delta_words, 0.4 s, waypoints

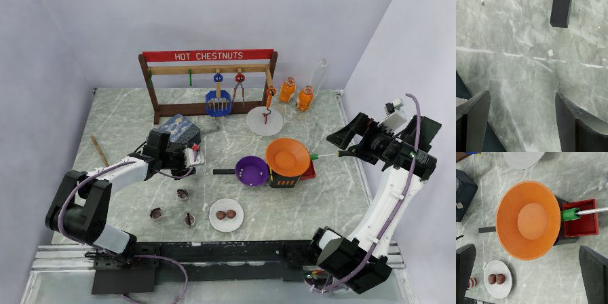R 348 645 430, -29 54 79, 85 52 -4, 88. L -102 875 479, 73 60 32, 17 30 -94, 56. Camera 953, 3 85 52, 100 -3 0

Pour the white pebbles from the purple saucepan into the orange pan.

R right 0 tipaway 0 open 1 L right 59 up 27 near 2 tipnear 7 cw 6 tipright 9 open 1
